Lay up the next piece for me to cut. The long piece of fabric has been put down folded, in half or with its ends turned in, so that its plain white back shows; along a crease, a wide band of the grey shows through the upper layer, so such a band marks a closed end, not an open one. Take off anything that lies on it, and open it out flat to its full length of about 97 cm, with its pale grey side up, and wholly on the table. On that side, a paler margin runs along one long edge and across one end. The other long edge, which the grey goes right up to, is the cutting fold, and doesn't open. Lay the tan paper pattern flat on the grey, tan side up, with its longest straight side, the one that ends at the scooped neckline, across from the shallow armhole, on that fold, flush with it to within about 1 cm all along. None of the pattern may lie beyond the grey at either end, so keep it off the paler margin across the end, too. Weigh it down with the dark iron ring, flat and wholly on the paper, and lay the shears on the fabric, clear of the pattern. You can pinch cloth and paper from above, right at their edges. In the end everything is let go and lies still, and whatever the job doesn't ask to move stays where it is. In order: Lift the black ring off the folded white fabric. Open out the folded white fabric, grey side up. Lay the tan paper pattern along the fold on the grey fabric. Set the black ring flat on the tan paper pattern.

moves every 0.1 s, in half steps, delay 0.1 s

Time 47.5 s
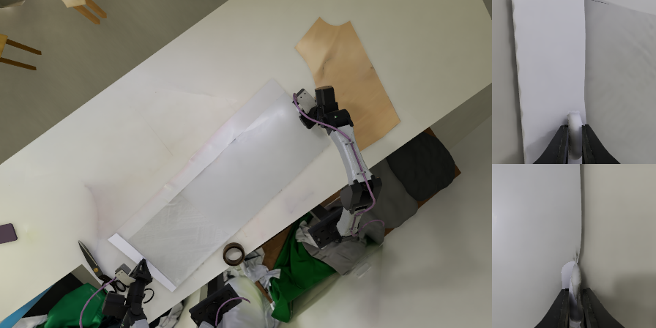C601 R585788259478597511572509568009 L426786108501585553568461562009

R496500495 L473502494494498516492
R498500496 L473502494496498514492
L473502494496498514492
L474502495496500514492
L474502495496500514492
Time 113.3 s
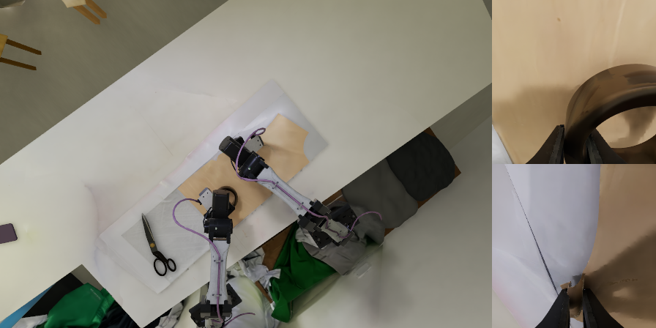C601 R517786225482597518546525415008 L504780167500600498572501569015

L500536500
L498538499
L498538499
L498534499
L498530499
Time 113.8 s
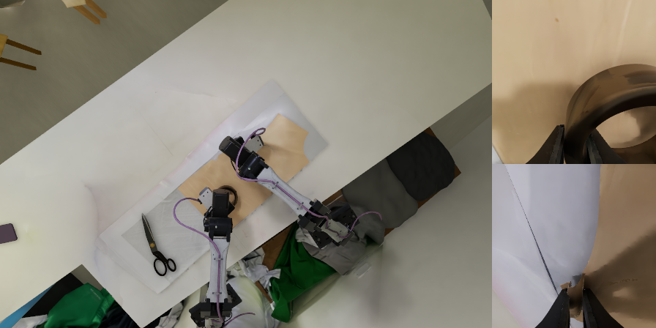C601 R517786225482597518546525415008 L504783167500600499572501569015

L498526499
L498526496
L498526496
L498526496
L498522496
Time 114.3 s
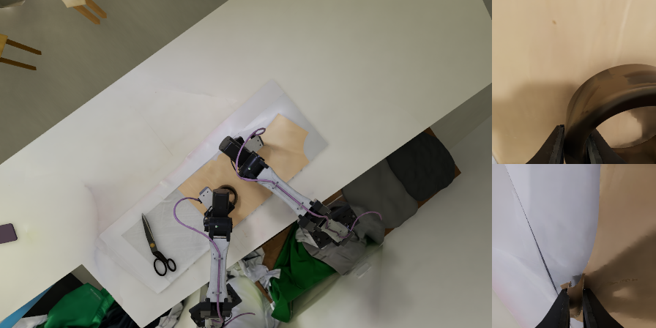C601 R517786225482597518546525415008 L504784167500600500572500569015

L499520497
L501518496
L501514496
L499506497
L498506496
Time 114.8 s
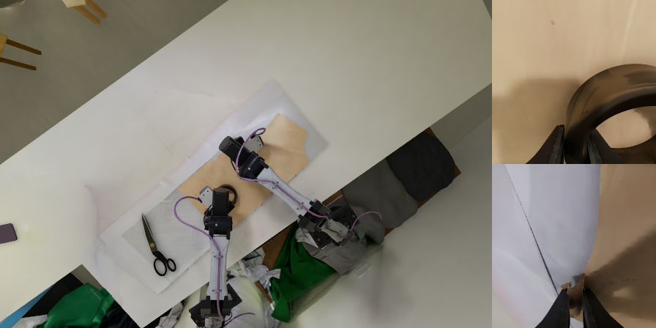C601 R517786225482597518546525415008 L504785167500600499572501569015

L501506496
L501506496
L501506496
L499506497
L499504497
L499504497
L499504497
L499504497
L499504497
R500502500500500500515 L499504497498502499536
R500502500500500500515 L501504496498502499536
R500502500500500500512 L501504496498502499527
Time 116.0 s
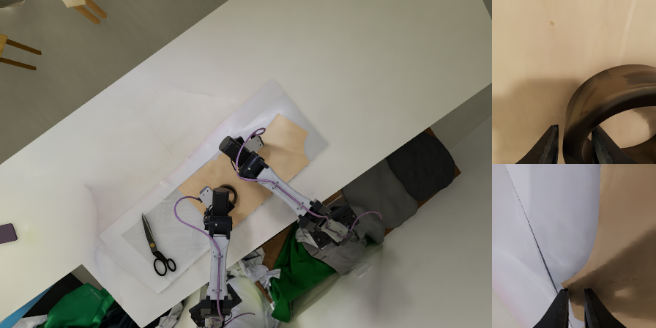C601 R517786225481597518546525415016 L504786168500600499572501569036

L502504494
L499504494
L499504494
L499504494
R506456494 L499458490
